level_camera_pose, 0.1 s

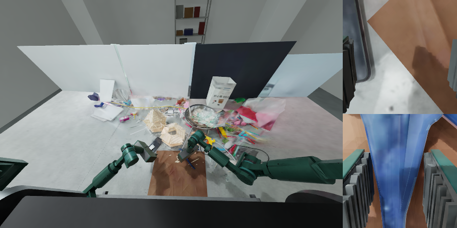R 86 821 263, -4 100 4, 84 1 55, 25. L -170 743 278, 27 93 26, 70 0 -72, 47. Base. Camera 844, -3 74 67, 100 4 0
R521705316496600504584501555025 L458686319527593526570500428047 B500500500

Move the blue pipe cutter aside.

R522702316497600504584501555000 L458686319527593526570500428046
